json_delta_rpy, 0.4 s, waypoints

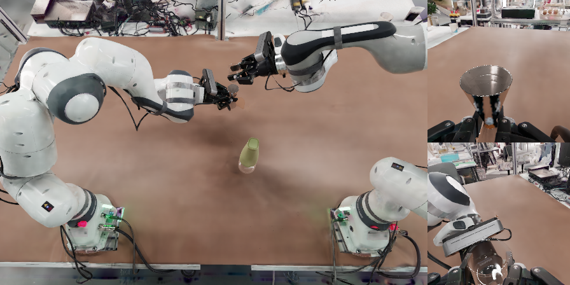R 465 -29 303, 17 85 -51, 97 -24 -7, 44. L 467 -42 142, 20 -89 -41, -98 -22 0, 19. Camera -162 23 1024, 42 2 -91, 1 -100 -2

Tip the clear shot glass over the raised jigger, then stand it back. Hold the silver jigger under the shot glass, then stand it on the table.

{"right": {"position": {"x": 0.5, "y": 0.4, "z": 0.8}, "rotation": {"roll": 0.0, "pitch": 38.8, "yaw": -23.5}, "grip": 0.04}, "left": {"position": {"x": 0.7, "y": -0.6, "z": -0.1}, "rotation": {"roll": -0.2, "pitch": 0.1, "yaw": 0.3}, "grip": 0.00}}
